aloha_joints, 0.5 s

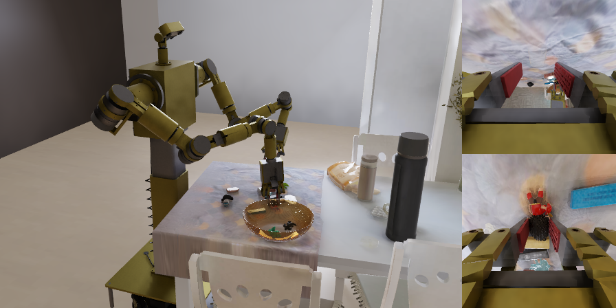R joints -42 107 -150 55 34 -87 -62, 528 -63 22, 5 12 -99, -87 -48 -11, 30. L joints -119 -97 62 -92 -37 131 -89, 412 310 64, -3 -77 -64, 100 -5 1, 52. Camera 939 -1744 871, -32 88 -34, 94 34 0
[-2.077, -1.693, 1.082, -1.609, -0.646, 2.281, -1.553, 0.62, -0.727, 1.874, -2.610, 0.959, 0.595, -1.522, -1.074, 0.37]

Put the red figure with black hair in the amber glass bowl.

[-2.077, -1.693, 1.082, -1.609, -0.646, 2.281, -1.553, 0.63, -0.712, 1.877, -2.605, 0.977, 0.602, -1.545, -1.064, 0.00]
